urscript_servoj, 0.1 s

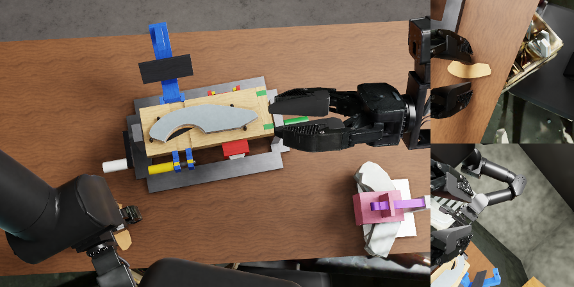R joints 107 -95 -98 -122 -110 24 48, 330 -93 578, 0 100 1, 70 1 -71, 48. L joints 57 162 14 -145 14 31 -16, 221 192 236, 0 0 -100, -37 93 0, 42. Camera 163 0 1266, 20 -1 -98, -6 -100 0
servoj([1.8688, -1.6640, -1.7189, -2.1340, -1.9168, 0.4200, 0.8452]) # right
rq_move(107) # right
servoj([1.0009, 2.8264, 0.2471, -2.5288, 0.2445, 0.5449, -0.2711]) # left
rq_move(125) # left

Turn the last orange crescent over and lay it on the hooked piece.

rq_move(104) # right
servoj([0.9944, 2.8169, 0.2455, -2.5290, 0.2441, 0.5370, -0.2687]) # left
rq_move(191) # left
